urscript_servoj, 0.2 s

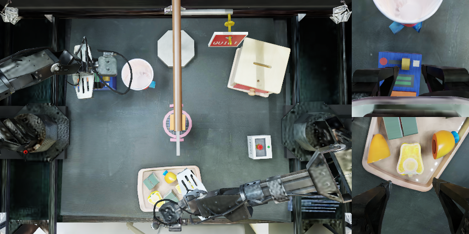R joints 22 20 5 1 56 -6, -180 -51 69, -6 12 -99, 87 49 0, 59. L joints 42 -14 42 -11 49 43, 173 235 106, 1 -26 -97, -100 -8 1, 32. Camera 19 -3 861, 4 0 -100, 0 -100 0
servoj([0.3894, 0.3498, 0.0940, 0.0126, 0.9726, -0.1086]) # right
rq_move(4) # right
servoj([0.7326, -0.2360, 0.7384, -0.1918, 0.8626, 0.7534]) # left
rq_move(121) # left

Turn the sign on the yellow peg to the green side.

servoj([0.3965, 0.2290, 0.1177, 0.0099, 1.0555, -0.0621]) # right
rq_move(2) # right
servoj([0.6373, -0.3312, 0.7516, -0.1500, 0.9258, 0.6345]) # left
rq_move(123) # left
